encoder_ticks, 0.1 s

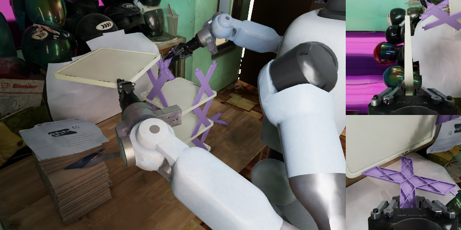R joints -7 46 -16 97 -57 26 -45, 672 -113 470, 71 42 -57, 0 81 59, 31. L joints 104 -53 -80 -129 24 -27 16, 416 337 589, 92 -39 0, 0 0 -100, 15. Camera -133 683 893, 58 -60 -55, -72 -70 0
1966,2573,1867,3153,1399,2345,1530,31,3232,1442,1135,576,2324,1739,2232,15

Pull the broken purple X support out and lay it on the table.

1955,2564,1877,3148,1406,2344,1555,0,3232,1442,1135,576,2324,1739,2232,0
